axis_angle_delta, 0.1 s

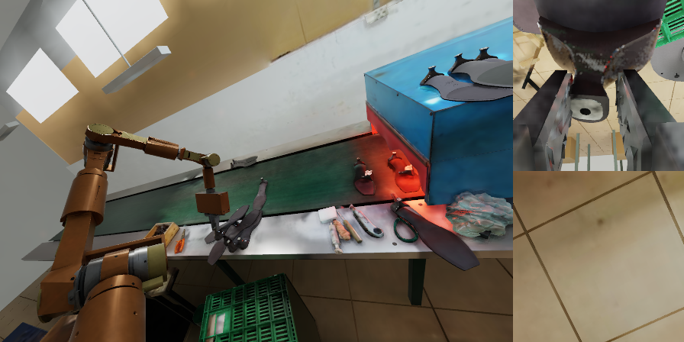R 526 -414 -344, 35 2 -94, 1 -100 -2, 84. L 465 654 150, -51 -11 -85, 21 -98 0, 15. Base. Head 45 40. Camera 327 24 617, 52 71 -47, 59 -70 -40

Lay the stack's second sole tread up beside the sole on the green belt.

right position: 0.0 0.0 0.0; rotation: -0.13 -0.14 0.98 0.1
left position: 0.0 0.0 0.2; gripper: 0.0
head: 0.0 -0.1
